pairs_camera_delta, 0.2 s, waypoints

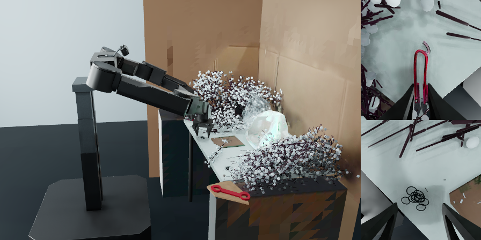R 129 84 1996, 3 91 40, 92 13 -36, 64. L 74 -8 2266, 14 96 25, -58 28 -77, 18. Camera 787, 0 -94 -34

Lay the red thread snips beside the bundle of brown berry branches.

R: position x=-4 y=+0 z=+2 rotation rx=-0.1 ry=+4.9 rz=+1.5 grip=+2 | L: grip=+13
